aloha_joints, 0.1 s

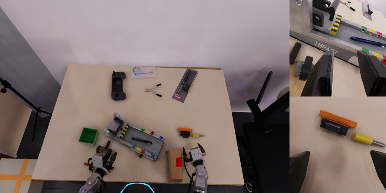R joints -8 -34 -16 -1 14 23 28, 336 -270 42, 89 18 -41, 27 -95 17, 82. L joints 2 22 32 -47 -71 63 8, 261 160 119, 88 -35 -32, -19 -88 43, 31. Camera 67 -24 1099, 48 3 -88, 5 -100 -1
[0.041, 0.380, 0.555, -0.829, -1.234, 1.102, 0.135, 0.38, -0.135, -0.590, -0.275, -0.018, 0.246, 0.405, 0.482, 1.00]

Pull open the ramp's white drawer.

[0.048, 0.337, 0.403, -0.801, -1.248, 1.077, 0.157, 0.37, -0.135, -0.590, -0.275, -0.018, 0.246, 0.405, 0.482, 1.00]
